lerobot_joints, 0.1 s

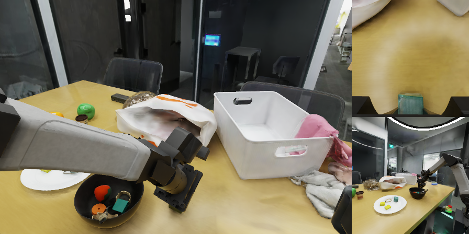R joints -24 117 79 -17 -12 -8, 446 -165 27, 61 -4 -79, -17 -98 -9, 35. Camera 90 -300 483, 83 32 -46, 37 -93 1
{"j1.pos": -23.8, "j2.pos": 117.0, "j3.pos": 79.0, "j4.pos": -16.5, "j5.pos": -12.0, "j6.pos": -8.3, "grip.pos": 48}

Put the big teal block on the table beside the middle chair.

{"j1.pos": -23.7, "j2.pos": 117.2, "j3.pos": 79.2, "j4.pos": -17.5, "j5.pos": -11.1, "j6.pos": -8.2, "grip.pos": 75}
